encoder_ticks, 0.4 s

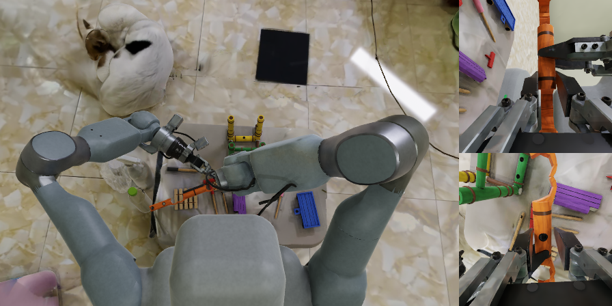R joints 82 82 -106 128 -91 33 9, 326 -14 180, 24 8 -97, -91 -34 -25, 27. L joints -32 -52 107 -82 -106 38 75, 323 12 179, -54 -81 -20, -24 -8 97, 20. Camera -4 -2 1285, 35 -1 -94, -1 -100 0
2976,2984,839,3510,1015,2423,2150,27,1686,1458,3261,1112,837,2476,2897,20

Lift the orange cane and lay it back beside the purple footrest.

2976,2986,840,3509,1016,2425,2148,8,1686,1458,3262,1112,837,2475,2897,11
